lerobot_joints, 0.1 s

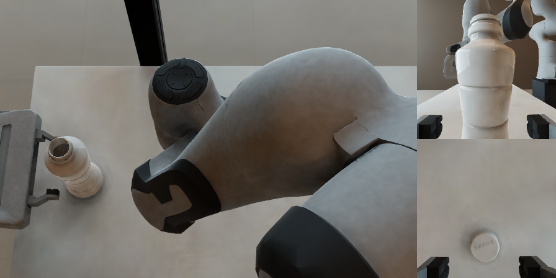R joints 32 34 2 -128 -4 162 -8, 437 50 58, 0 0 -100, 100 0 0, 62. L joints 16 53 13 -117 -67 76 -141, 406 273 76, 0 -100 -1, -100 0 0, 77. Camera 143 14 915, 35 0 -94, 0 -100 0
{"right_j1.pos": 31.6, "right_j2.pos": 34.0, "right_j3.pos": 2.2, "right_j4.pos": -128.1, "right_j5.pos": -4.4, "right_j6.pos": 162.1, "right_j7.pos": -7.5, "right_grip.pos": 79, "left_j1.pos": 16.5, "left_j2.pos": 52.6, "left_j3.pos": 13.3, "left_j4.pos": -116.6, "left_j5.pos": -67.2, "left_j6.pos": 75.9, "left_j7.pos": -141.1, "left_grip.pos": 98}

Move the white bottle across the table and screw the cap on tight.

{"right_j1.pos": 31.5, "right_j2.pos": 34.1, "right_j3.pos": 2.4, "right_j4.pos": -128.0, "right_j5.pos": -4.3, "right_j6.pos": 162.1, "right_j7.pos": -7.6, "right_grip.pos": 79, "left_j1.pos": 16.8, "left_j2.pos": 52.6, "left_j3.pos": 13.7, "left_j4.pos": -116.2, "left_j5.pos": -66.5, "left_j6.pos": 75.3, "left_j7.pos": -141.3, "left_grip.pos": 100}
